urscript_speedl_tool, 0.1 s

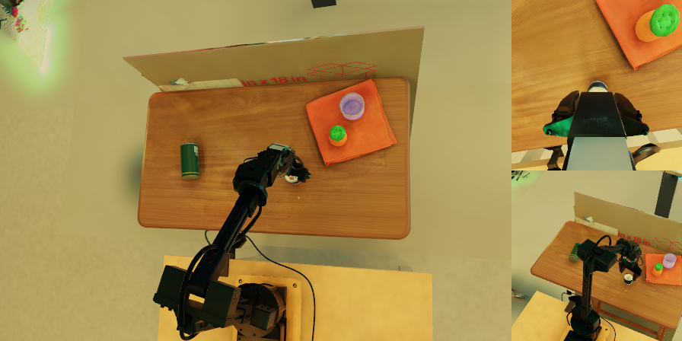R -191 825 131, -2 100 2, 97 2 -26, 47. Camera 879, -30 94 16, 95 30 0

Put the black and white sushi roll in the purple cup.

speedl(in_tool([-0.002, 0.003, 0.025, 0.00, 0.00, 0.00]), a=5)
rq_move(18)
